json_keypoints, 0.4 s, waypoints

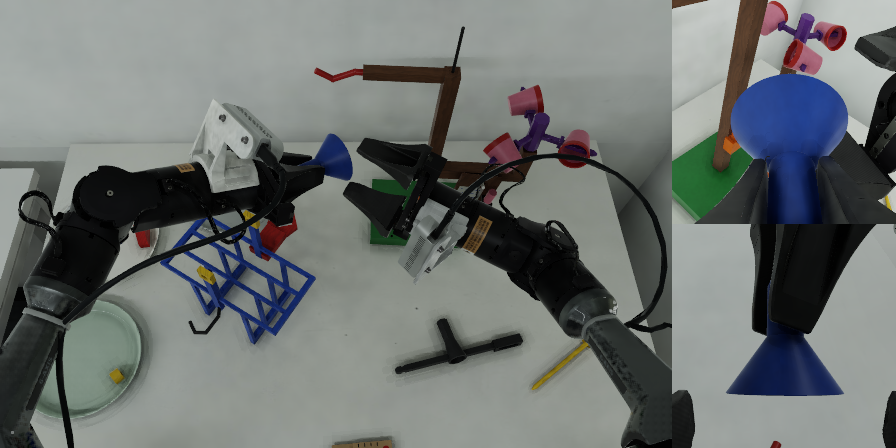R 378 -29 350, 46 88 13, 2 -15 99, 78. L 374 37 360, 44 -82 -37, -79 -55 27, 19. Camera -12 5 912, 50 0 -87, 0 -100 0
{"right": {"points": [322.6, -133.8, 334.4, 377.1, -20.9, 301.5, 378.8, -36.1, 398.5]}, "left": {"points": [321.0, 135.0, 404.1, 358.5, 26.2, 364.9, 389.1, 47.4, 354.5]}}

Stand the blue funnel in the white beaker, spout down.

{"right": {"points": [339.6, -106.2, 337.6, 392.7, 7.3, 304.9, 394.1, -7.4, 401.3]}, "left": {"points": [320.8, 134.9, 404.0, 363.4, 29.8, 363.0, 383.5, 43.7, 356.1]}}
